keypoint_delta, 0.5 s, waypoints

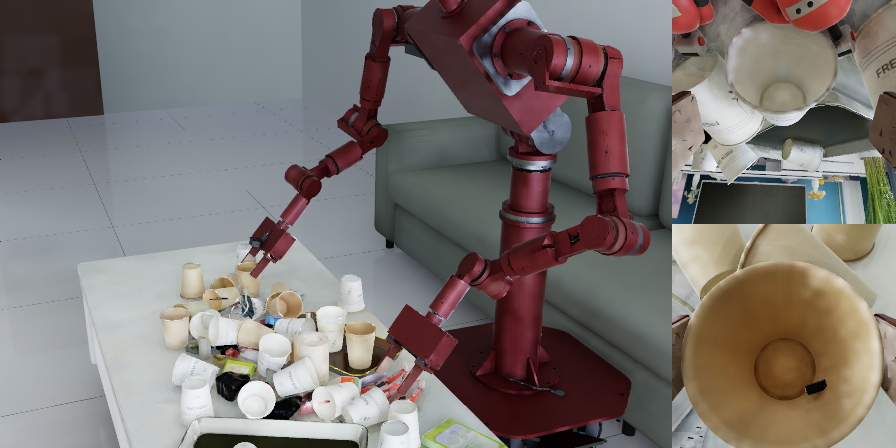R -238 875 2039, -61 74 -29, -43 0 90, 72. L 118 862 1434, -58 76 -30, 50 4 -87, 74. Camera 955, 0 34 94, 100 0 0

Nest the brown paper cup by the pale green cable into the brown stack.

R501480500498500505502500497 L503501497500500497497498505
